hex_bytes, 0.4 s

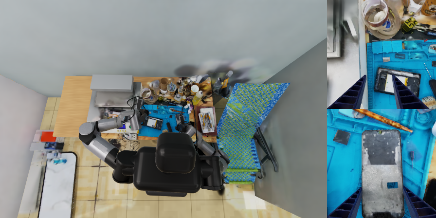R 151 1269 249, -10 88 46, 98 0 21, 70. L -174 1087 327, 4 86 50, 100 0 -9, 48. Camera 1288, -1 95 30, 100 1 0

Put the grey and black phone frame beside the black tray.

8F37F664C8028097FF6EA800800800800800800886
